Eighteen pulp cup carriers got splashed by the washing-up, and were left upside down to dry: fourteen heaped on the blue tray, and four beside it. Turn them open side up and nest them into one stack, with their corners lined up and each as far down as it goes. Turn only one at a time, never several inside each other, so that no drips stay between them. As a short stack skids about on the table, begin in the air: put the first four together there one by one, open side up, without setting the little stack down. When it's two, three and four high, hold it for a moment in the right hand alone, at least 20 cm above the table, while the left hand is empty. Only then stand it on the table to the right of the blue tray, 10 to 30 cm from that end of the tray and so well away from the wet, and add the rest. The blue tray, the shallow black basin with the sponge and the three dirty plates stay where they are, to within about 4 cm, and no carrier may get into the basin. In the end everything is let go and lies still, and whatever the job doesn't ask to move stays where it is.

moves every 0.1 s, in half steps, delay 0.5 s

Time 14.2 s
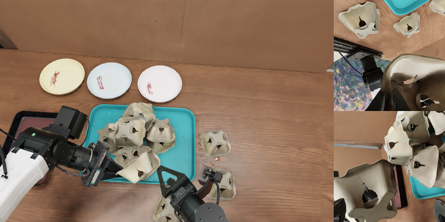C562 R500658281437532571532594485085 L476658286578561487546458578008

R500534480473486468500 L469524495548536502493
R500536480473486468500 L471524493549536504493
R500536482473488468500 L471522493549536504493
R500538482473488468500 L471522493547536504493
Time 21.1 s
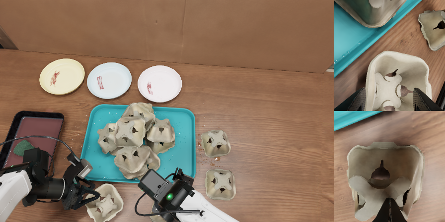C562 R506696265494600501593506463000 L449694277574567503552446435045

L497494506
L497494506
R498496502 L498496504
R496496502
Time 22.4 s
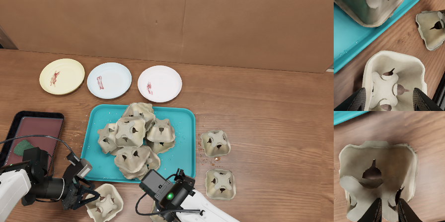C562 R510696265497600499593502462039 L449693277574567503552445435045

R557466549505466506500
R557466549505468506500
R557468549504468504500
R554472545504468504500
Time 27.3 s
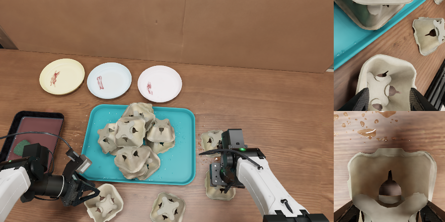C562 R549701288497600498600503493059 L451688278574567500557437448039

R470408521529506535490 L527462508453470494500
R452410523534506543490 L527460508451468495500
R437418518535504547490 L527460506449466495500
R429422513533506549490 L525462506447466495500
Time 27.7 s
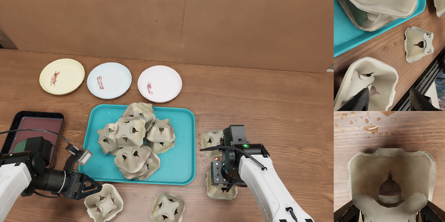C562 R549693288496600498600504493059 L454683279575566497562428469039

R424430505529508550490 L525462506447466495500
R422440501525510552490 L527462508447466495500
R419446495523510554490 L527462508447466495500
R417446494523508554490 L527462506445466495500
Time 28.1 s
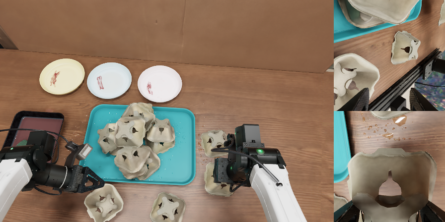C562 R545683289479597512597522491059 L457676281577564494564423494039

R413444490521508554490 L527464506443468495500
R413444488519508554490 L527464506443468495500
R416446486515508555490 L527464508443468495500
R418448482513508555490 L527464506443466495500
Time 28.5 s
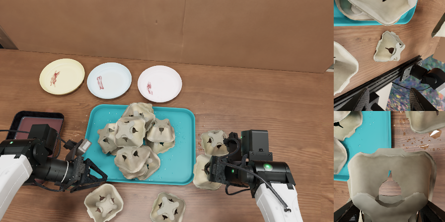C562 R536675290459587528589544492059 L460669282579561492561424521039

R420448481511506555490 L529464505443466495500
R424450479509506555490 L529464505441468495500
R428454479507508554490 L529462505441468495500
R430458478505508552490 L529464505443468495500
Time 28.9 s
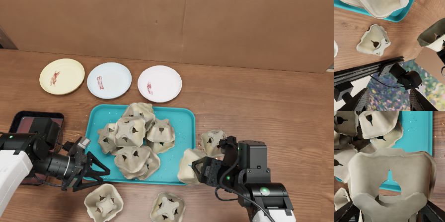C562 R524669291442569543576565499059 L464662284581558491555431547039

R456474484495510537490 L522478502455476496500
R469480493493512533490 L520480502457478496500
R470476499501512530490 L520478502461480496500
R468472497505510530490 L522474504466480497500
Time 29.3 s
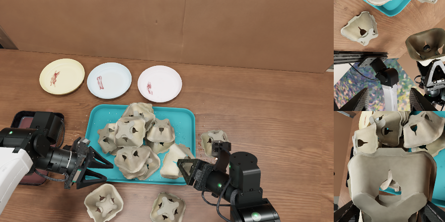C562 R511662290427544553557582511059 L467655286584554491544443570039

R482482498500510522490 L518482502474486496500
R486484501498512518490 L518486500478488498500
R486482501502510518490 L520492500482490498500
R484480501504508518490 L522492500484490498500
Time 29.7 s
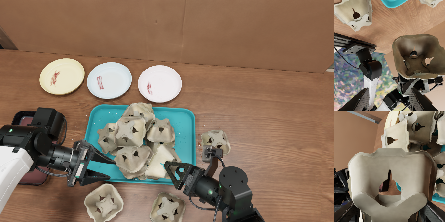C562 R502658288420527554540590514059 L470652287586550490534459585039

R488490501501508514490 L520494498482492498500
R488490501499508512490 L518498494480492498500
R488490501501508512490 L518500496482492498500
R488484503503508514490 L518502496482492500500
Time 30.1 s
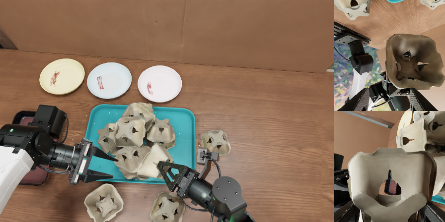C562 R498655287419517557531594517059 L472650288587549491528467590039

R492490503501506510490 L515504493482494500500
R498494502497506506490 L511508491484498499500
R500494500499504506490 L507510491488498499500
R500492500499504506490 L507510491492500499500
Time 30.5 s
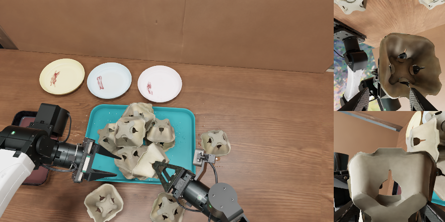C562 R495654287420510558526595519059 L474648289587548492524471593039

R500494498 L507510491492500501500
R500492498 L507510491492500501500
R500492500 L503508494494500501500
R500492500 L502506496
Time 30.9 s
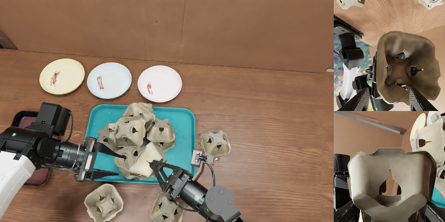C562 R494654288420508560524595519059 L475648289588547493522475594039

R500494498 L502504498
R500494498
R500496498
hold
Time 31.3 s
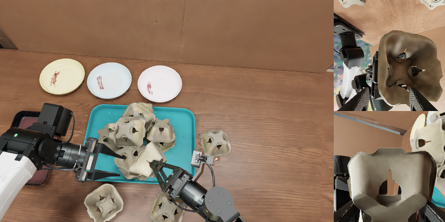C562 R494654288421508561523596517059 L476648289588547492522477595039

hold
hold
L520518496498498496500
L537538490497496494500
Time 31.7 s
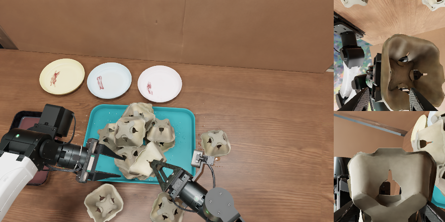C562 R494653288421507561522596518059 L476649288588547491522478595039

L543538484488494497500
L537530483480492500500
L528520493482492502500
L520520496484492505500
L508516501489492507500
L500512504491492507500
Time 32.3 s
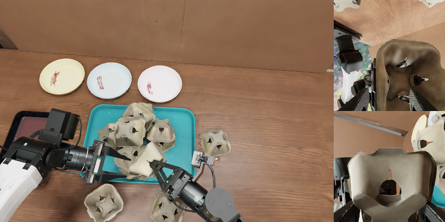C562 R494653287421506561522596518058 L481653288589544493522471593039

L497508506496494504500
L497506506498496504500
L496506504500496504461
L498506504500496504461
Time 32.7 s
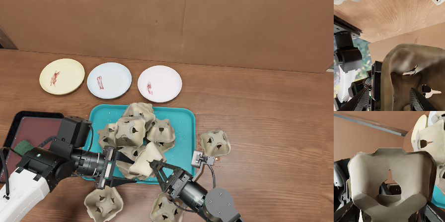C562 R494653287421506561522596518058 L486655286590543491521477595039

L498506504500498504487
L498506504500498502493
L498504504500498502493
L498504502500498502493
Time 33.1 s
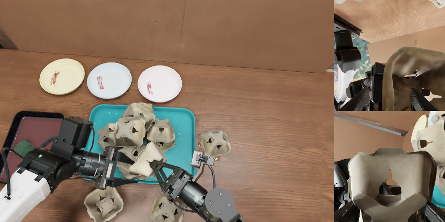C562 R494653287421506561522596518058 L486655286590543492519479596013

L498504502
L498504502
R517498488498500496528 L498504502
R532498477495500492528 L498504502
R531504471488498483522 L487504507510506503493
R522508474484496475500 L477500508520514502493
R507488487493494485500 L471496509534522503493
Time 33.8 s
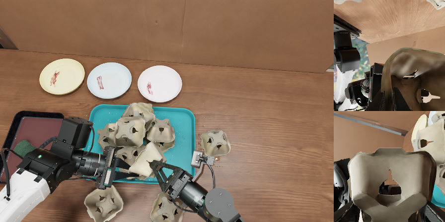C562 R494653287421506561522596518058 L486655286590544492519479596008

R500462500506494497500 L473484515550528501493
R498466502508496501500 L475480512558532501493
R498472502506496499500 L475484510560534500493
R498474502506498499500 L473486511560536500493
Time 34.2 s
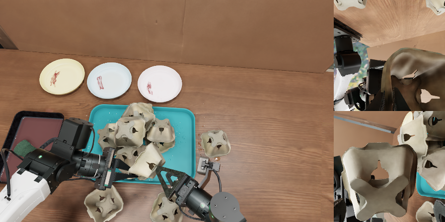C562 R499659282423523560532595505085 L483659286587548491520481596008

R498472502506498501500 L473486511560536502493
R501492494495498490500 L473486511560536502493
R505516487480498478500 L473486509560536502493
R504526484475496470500 L472486507560534502493
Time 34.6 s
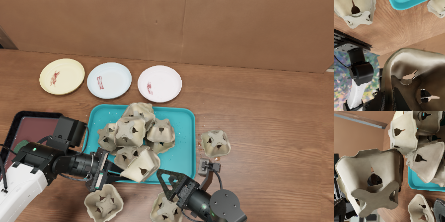C562 R500658281423525559534594505085 L478660285584554491533464588008

R505526487477498468500 L472486507560534502493
R503532488477498466500 L472482505560534502493
R503534488477498464500 L472484505559534505493
R503536490477500464500 L472484505559536505493
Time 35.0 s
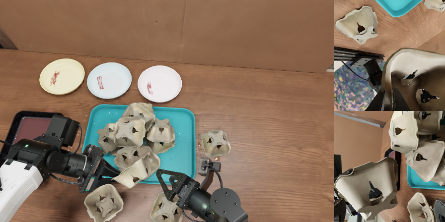C562 R501658280424533556540592500085 L473661284580559491547447571008

R503536492477500464500 L470486503559536505493
R505538491476500462500 L470486503559536505493
R507538493476500462500 L472486503559536505493
R507540491476500462500 L472490499555536505493
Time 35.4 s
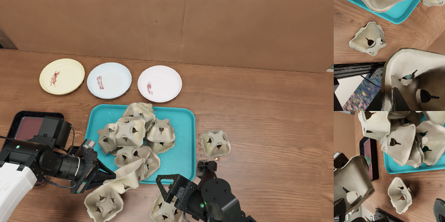C562 R502663276431556546556581486085 L468662283576564495558435548008

R507540491476500462500 L472492497553536505493
R505540491476500462500 L471496495553536507493
R505540491474500462500 L473498494553536507493
R507540489474500462500 L473502492551536507493
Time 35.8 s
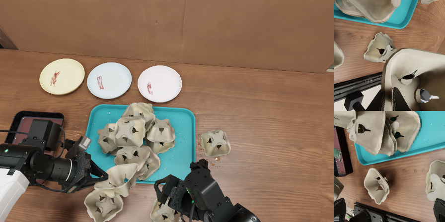C562 R502669273444577532572564474085 L463662282573569500567429521008

R507542489474502462500 L473502492551536505493
R507542489474502462500 L473502490551536505493
R507544489474502460500 L475502492553538505493
R505548491479502466500 L481502492549536505493
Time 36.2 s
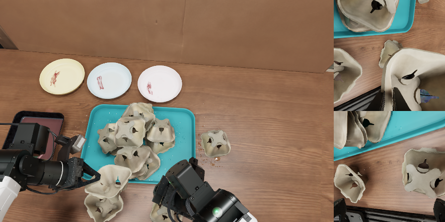C562 R503675270461591516584542466085 L457663282570571508572431493008

R505550493485504471500 L485502493545534504493
R509546493488504477500 L491500493538528502493
R508532495492504483500 L498498496528522499493
R506518497499504488500 L502502498522518498493
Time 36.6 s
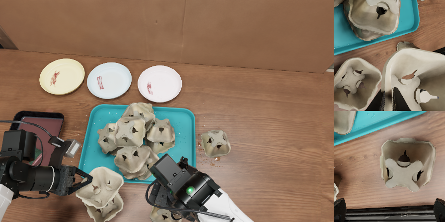C562 R503681268480598498591518463085 L451665280567573515573439468008

R504508500501504490500 L504506498516514497493
R506506499501502492500 L504508498514512495493
R506506499501502492500 L504506502516510495493
R508508499501502492500 L504506504516508495493
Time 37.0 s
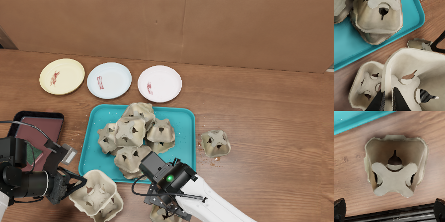C562 R503688267490599489593505463085 L448668279566573519570450449008

R506508497501502492500 L504504504516508495493
R506506497499502494500 L504504504516508495493
R504504498 L507498505513506493493
L507492505509504493493
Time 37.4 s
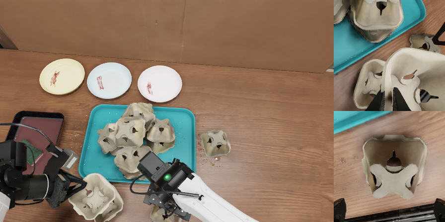C562 R503688268491599490593505463085 L447671278566573519568453443008

L509488505507502491493
L509486505507502491493
L509486505507502491493
L509486505507502491493
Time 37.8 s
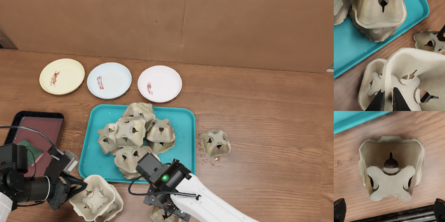C562 R503689267494599490592502462085 L446674278565573520567457440008

L507488505507502493493
L504490504506502495493
L502494502
L500496502
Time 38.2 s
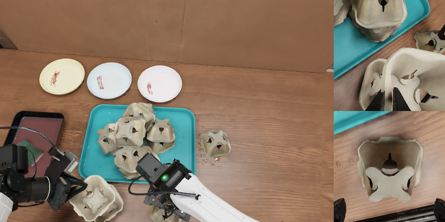C562 R503689267494599490592502462085 L447674278566573520566457439008

hold
hold
hold
R497528494512500501500
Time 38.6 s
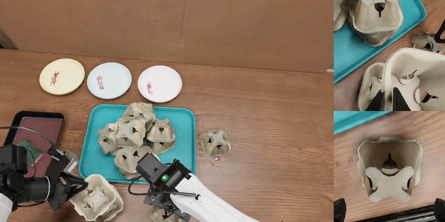C562 R504689267494599490592502462085 L447673279568570521565457437008

R495556490522502500500
R507564485518504496500
R517552490512506495500
R514536501508506497500
R512532499506504495500
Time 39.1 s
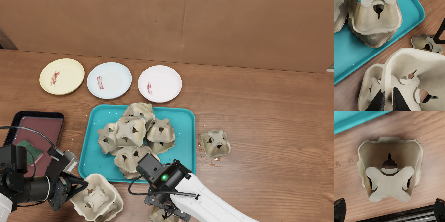C562 R502689268493599492593503462085 L448672279568570522564457437008

R514524497
R514518495
R512512495
R512512495
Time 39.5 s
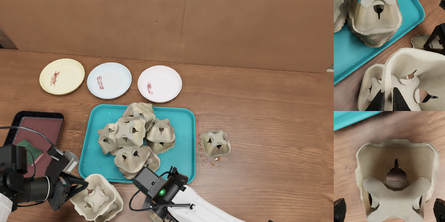C562 R502699266493600499592506462085 L447672279568570522564457437008

R512512495
R512512497
R508508497500500498460
R504504500500500500460
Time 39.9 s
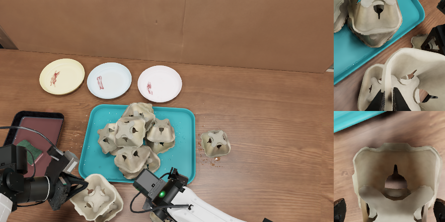C562 R502700266494600500592506462085 L447672279568570522564457437008

R502502500500500500460
R502502500500500500460
R502502500500500500460
R502502500500500500460
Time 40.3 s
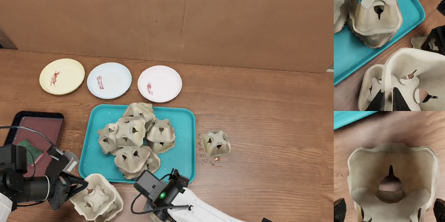C562 R503701266495600500592505462064 L447672279568570522564457437008

R493490507502500504490
R483480516507500509490
R483450514507500509490
R485420513507500507490
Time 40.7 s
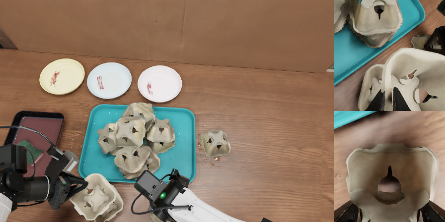C562 R503701266495600500592505462061 L447672279568570522564457437008

R481416516507500509490
R474410526518500524490
R480410526525500532490
R487408531530500539490
R494416539532500541490
R498432544530498539490
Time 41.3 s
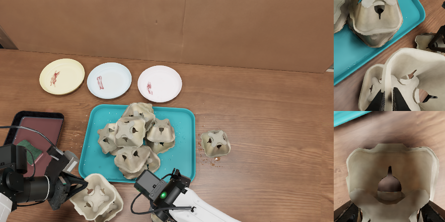C562 R503695266495600501592505462061 L447672279568570522564457437008

R500442544528496538490
R500446544528492540490
R498448544528490540490
R500448542528488540490
